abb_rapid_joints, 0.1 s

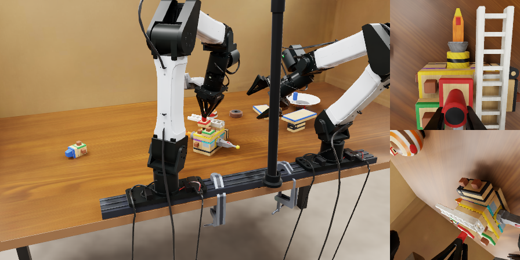R joints 5 55 28 -23 -38 95, 238 -120 134, 44 66 -60, -81 0 -59, 96. L joints -46 96 75 -68 -14 -85, 235 55 127, 19 14 -97, 62 -79 1, 18. Camera -722 420 517, 87 -30 -40, -33 -95 -1
T_ROB_R: MoveAbsJ [5.2,55.1,28.3,-22.6,-37.5,94.8], vmax, fine, tool0;
T_ROB_R: g_MoveTo 95.5;
T_ROB_L: MoveAbsJ [-45.9,96.2,75.3,-67.7,-13.9,-85.5], vmax, fine, tool0;
T_ROB_L: g_MoveTo 17.8;

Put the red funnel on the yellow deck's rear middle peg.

T_ROB_R: g_MoveTo 95.8;
T_ROB_L: MoveAbsJ [-45.9,96.1,75.6,-67.6,-14.1,-85.7], vmax, fine, tool0;
T_ROB_L: g_MoveTo 0.0;
